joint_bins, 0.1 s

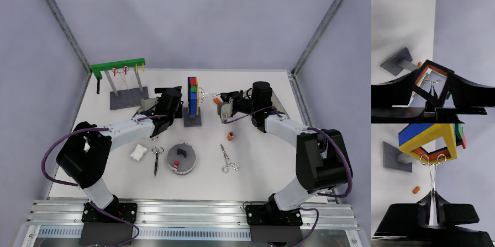R joints 11 95 53 17 -42 -85, 443 -129 171, 53 78 -32, 47 3 88, 9. L joints -37 100 62 5 -32 -111, 438 57 165, 88 -1 -47, 47 3 88, 82. Camera -110 12 854, 52 2 -85, 2 -100 -1

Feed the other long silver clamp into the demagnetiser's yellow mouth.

136 130 130 129 133 130 0 128 128 128 128 128 128 247
